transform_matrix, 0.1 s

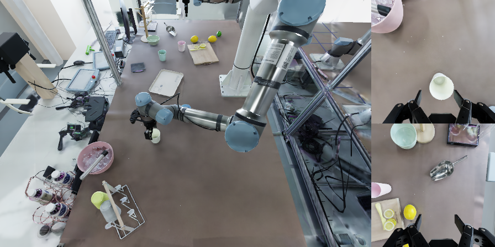R 428 -824 218, -2 -6 -100, 6 -100 6, 88. L 612 555 109, -1 1 -100, -18 -98 -1, 87. Camera 400 1125 1028, 1 -58 -82, -100 -2 0
right matrix: 0.998 0.056 -0.022 0.428 0.054 -0.997 -0.061 -0.824 -0.026 0.060 -0.998 0.218; gripper: 0.088
left matrix: 0.984 -0.180 -0.006 0.612 -0.180 -0.984 0.011 0.555 -0.008 -0.009 -1.000 0.109; gripper: 0.087

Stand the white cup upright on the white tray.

left matrix: 0.983 -0.181 -0.006 0.613 -0.181 -0.983 0.009 0.541 -0.007 -0.007 -1.000 0.104
